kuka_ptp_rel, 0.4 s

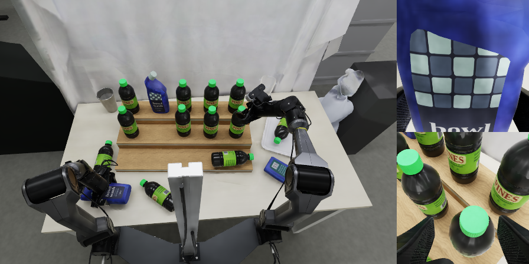R joints -12 88 -73 46 55 -72, 402 -243 280, 54 50 -67, 67 -74 -1, 62. L joints 21 93 -29 -18 37 -45, 178 327 44, -5 -18 -98, 98 -17 -2, 86. Camera -159 -22 976, 56 -4 -83, -6 -100 0

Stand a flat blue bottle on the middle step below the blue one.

R: GRIP(61.9)
L: PTP_REL {A1 0.04, A2 -1.67, A3 -0.80, A4 0.81, A5 2.42, A6 -1.00}
L: GRIP(56.6)
